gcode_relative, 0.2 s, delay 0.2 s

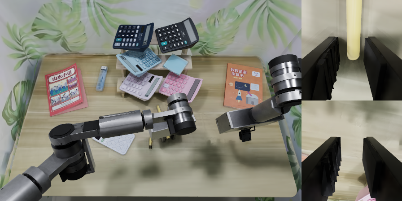R 354 -185 134, 17 3 -98, -17 98 0, 24. L 365 6 13, 1 0 -100, 25 -97 0, 26. Camera 118 81 779, 46 -2 -89, -2 -100 1

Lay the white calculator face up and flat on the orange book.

T1 G91 G1 X0.0 Y0.0 Z0.0 A0.0 B0.0 C0.0 S24.6
T2 G91 G1 X0.1 Y2.2 Z20.4 A-0.1 B0.0 C0.6 S26.1
